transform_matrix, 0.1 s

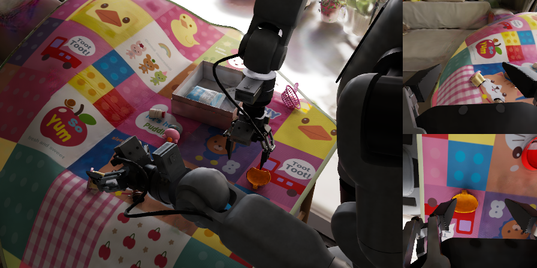R 321 -32 77, -2 18 -98, 99 12 1, 81. L 537 222 181, 95 -12 -28, -12 -99 1, 98. Camera -70 773 959, 41 -63 -66, -84 -54 0
right matrix: -0.124 0.992 -0.016 0.321 0.976 0.125 0.178 -0.032 0.179 0.007 -0.984 0.077; gripper: 0.081
left matrix: 0.282 -0.118 0.952 0.537 -0.020 -0.993 -0.118 0.222 0.959 0.015 -0.282 0.181; gripper: 0.098

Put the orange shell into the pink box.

right matrix: -0.277 0.960 -0.051 0.297 0.945 0.281 0.167 -0.053 0.175 -0.002 -0.985 0.082; gripper: 0.082
